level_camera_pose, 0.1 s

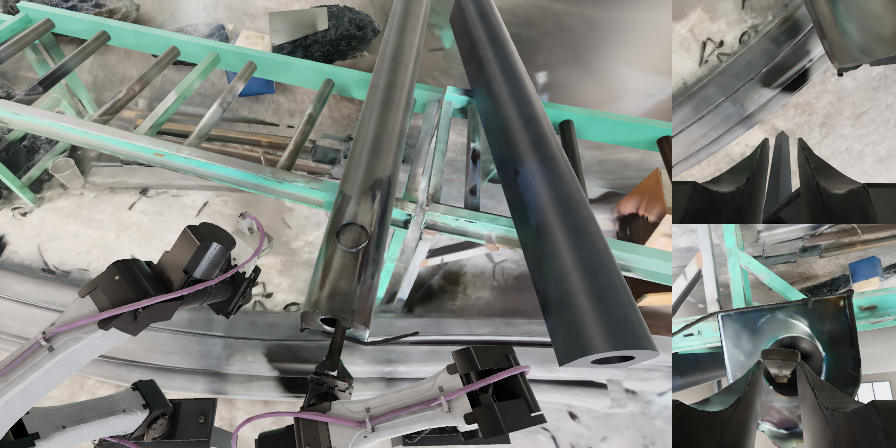R 13 756 166, 1 80 61, -96 -16 22, 26. L -155 647 271, 41 78 47, 76 -1 -65, 21. Camera 1563, 2 83 55, 100 -3 0
R503689291501580561404484522026 L461662318541578547576499435021

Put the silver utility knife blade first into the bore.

R502683295499570571406476523000
